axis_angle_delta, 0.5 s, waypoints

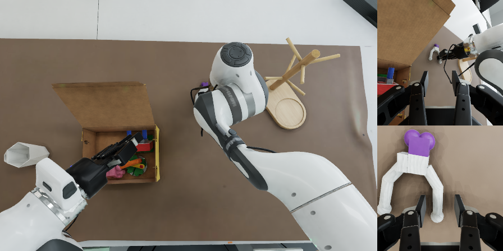R 679 -116 18, -1 -1 -100, 19 -98 1, 40. L 503 128 262, 64 -53 -56, 4 -70 71, 41. Camera 462 0 751, 15 -2 -99, 1 -100 2

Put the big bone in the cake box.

right position: -0.1 0.2 -0.2; rotation: 0.51 -0.86 -0.02 1.3; gripper: 4.0
left position: -0.1 0.2 -0.2; rotation: 0.94 -0.19 -0.29 0.1; gripper: 4.2
